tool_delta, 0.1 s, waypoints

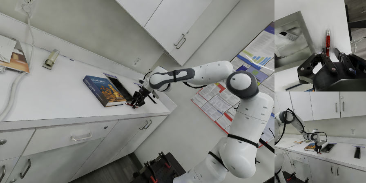R 251 386 887, 1 100 0, 46 0 -89, 38. Camera 401, 22 29 93, 80 -60 0

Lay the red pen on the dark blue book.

R501495503500499499463
